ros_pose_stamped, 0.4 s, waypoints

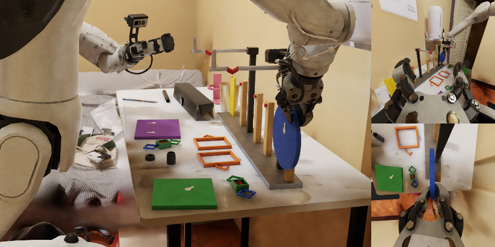R 539 -213 171, 2 51 -86, 100 2 4, 11. L 279 310 275, 61 -71 35, -76 -65 1, 99. Camera 215 -1115 445, 10 95 -29, 99 -10 0
right_pose: {position: {x: 0.5385, y: -0.2134, z: 0.1713}, orientation: {x: -0.670, y: -0.693, z: -0.200, w: 0.177}}
right_gripper: {position: 0.0107}
left_pose: {position: {x: 0.2786, y: 0.3098, z: 0.2754}, orientation: {x: 0.518, y: -0.234, z: 0.745, w: 0.348}}
left_gripper: {position: 0.0990}

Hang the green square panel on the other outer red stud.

right_pose: {position: {x: 0.5386, y: -0.2146, z: 0.1714}, orientation: {x: -0.670, y: -0.693, z: -0.201, w: 0.175}}
right_gripper: {position: 0.0264}
left_pose: {position: {x: 0.2785, y: 0.3097, z: 0.2755}, orientation: {x: 0.518, y: -0.234, z: 0.746, w: 0.348}}
left_gripper: {position: 0.0998}
